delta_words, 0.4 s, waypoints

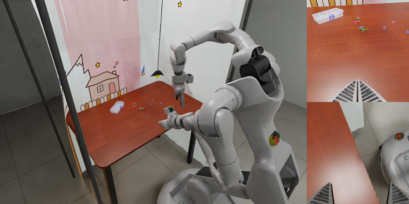R 181 747 1088, 11 99 10, 32 6 -95, 87. L 44 840 979, -42 61 67, 85 0 52, 0. Base. Camera 923, 0 56 83, 100 0 0

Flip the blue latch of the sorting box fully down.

R right 0 open 2 L right 0 tipaway 0 B521499506
